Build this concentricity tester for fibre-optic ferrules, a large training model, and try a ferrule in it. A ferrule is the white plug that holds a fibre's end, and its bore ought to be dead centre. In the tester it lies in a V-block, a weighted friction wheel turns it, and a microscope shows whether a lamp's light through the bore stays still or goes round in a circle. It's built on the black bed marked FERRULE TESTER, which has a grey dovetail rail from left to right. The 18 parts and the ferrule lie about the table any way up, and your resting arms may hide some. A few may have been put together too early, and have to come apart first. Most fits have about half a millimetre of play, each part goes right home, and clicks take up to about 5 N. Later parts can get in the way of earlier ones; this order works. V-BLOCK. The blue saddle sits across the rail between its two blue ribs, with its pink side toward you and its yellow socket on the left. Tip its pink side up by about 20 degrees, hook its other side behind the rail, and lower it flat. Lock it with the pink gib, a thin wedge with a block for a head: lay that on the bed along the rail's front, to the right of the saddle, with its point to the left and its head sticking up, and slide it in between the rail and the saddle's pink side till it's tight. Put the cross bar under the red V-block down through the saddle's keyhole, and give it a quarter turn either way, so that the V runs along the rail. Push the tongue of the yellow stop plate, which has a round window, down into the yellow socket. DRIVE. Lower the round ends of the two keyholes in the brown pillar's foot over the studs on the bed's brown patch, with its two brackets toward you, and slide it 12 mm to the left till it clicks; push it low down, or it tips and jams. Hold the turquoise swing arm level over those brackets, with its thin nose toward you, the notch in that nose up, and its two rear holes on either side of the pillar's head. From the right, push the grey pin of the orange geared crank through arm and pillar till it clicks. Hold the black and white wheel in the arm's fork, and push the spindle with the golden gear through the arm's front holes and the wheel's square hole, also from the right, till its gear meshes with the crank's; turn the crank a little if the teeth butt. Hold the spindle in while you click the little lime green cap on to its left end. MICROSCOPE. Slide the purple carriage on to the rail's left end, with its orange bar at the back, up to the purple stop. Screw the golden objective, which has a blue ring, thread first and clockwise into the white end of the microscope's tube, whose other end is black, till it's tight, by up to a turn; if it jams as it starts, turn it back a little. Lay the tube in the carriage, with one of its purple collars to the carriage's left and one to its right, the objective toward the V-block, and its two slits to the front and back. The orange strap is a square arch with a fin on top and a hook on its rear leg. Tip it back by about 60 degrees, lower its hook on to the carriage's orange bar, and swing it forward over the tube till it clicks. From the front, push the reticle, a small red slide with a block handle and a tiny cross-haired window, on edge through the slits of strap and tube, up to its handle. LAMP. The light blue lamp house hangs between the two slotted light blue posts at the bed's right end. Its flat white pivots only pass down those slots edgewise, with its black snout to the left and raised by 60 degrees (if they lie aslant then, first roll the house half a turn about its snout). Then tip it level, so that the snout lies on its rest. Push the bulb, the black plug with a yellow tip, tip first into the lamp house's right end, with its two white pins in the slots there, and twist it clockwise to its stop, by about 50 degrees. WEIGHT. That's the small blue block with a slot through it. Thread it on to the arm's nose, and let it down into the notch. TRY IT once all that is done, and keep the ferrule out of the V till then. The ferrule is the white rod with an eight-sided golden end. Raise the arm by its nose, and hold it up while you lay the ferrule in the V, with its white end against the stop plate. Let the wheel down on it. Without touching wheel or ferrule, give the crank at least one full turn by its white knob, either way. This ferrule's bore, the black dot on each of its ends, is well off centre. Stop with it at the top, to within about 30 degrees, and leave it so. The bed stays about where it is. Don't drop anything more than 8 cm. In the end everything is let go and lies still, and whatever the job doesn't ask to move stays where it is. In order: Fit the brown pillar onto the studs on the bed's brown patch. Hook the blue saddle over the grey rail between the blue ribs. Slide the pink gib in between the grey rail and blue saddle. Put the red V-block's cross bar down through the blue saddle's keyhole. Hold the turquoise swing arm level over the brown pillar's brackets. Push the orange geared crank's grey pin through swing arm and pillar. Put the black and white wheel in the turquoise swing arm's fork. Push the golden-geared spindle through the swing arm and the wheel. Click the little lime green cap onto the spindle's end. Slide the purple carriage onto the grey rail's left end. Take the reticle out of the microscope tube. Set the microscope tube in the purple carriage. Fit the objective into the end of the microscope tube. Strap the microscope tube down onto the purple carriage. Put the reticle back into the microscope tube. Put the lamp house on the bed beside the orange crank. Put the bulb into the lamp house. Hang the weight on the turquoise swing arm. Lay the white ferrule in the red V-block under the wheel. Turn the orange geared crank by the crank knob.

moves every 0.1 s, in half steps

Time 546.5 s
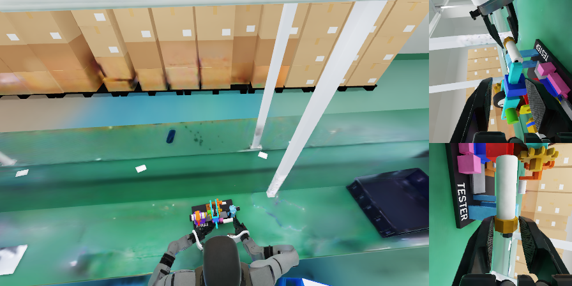C549 R526763333460532586492405531026e580725284 L501757320586514548484599500036e442738260

R479484498513500509490 L505504498
R478488502510498507490 L503504499
R485492508506498506490
R488494509
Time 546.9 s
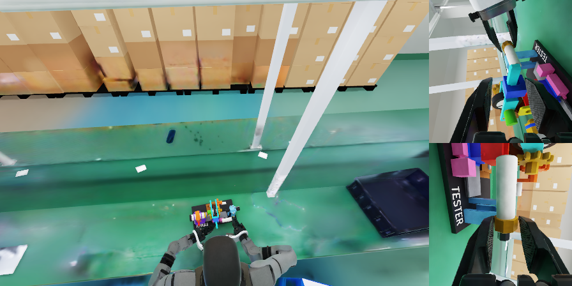C549 R525763334460528587493404527026e579727284 L502757320587515548483599500036e442739261

R484494509502498505490
R485494510
R485496510
R490494506
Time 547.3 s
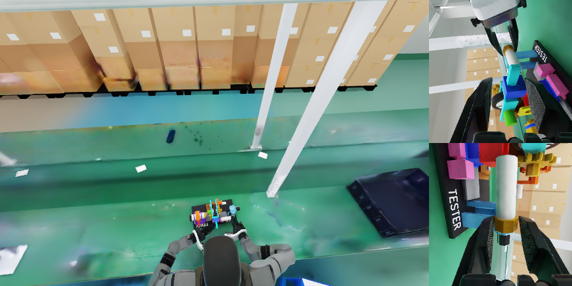C549 R524763336459527587493404527026e578727285 L502757320587515548484599500036e442739261

R490492501
R491492500
R491490500
R491490500
R491490500
R494492499
